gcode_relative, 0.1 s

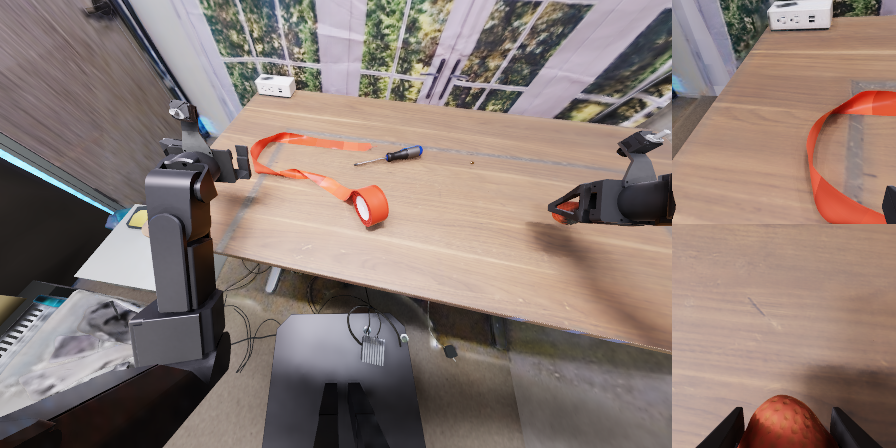R 427 -435 94, 50 -4 -87, -9 -100 -1, 39. L 578 277 121, 95 6 -30, 2 -99 -14, 99. Base. Camera 217 27 400, 50 -1 -86, -1 -100 0

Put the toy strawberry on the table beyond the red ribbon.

T1 G91 G1 X10.5 Y9.9 Z3.9 A-0.1 B-0.5 C1.0 S28.3
M100 (base) 0.5 0.0 0.2
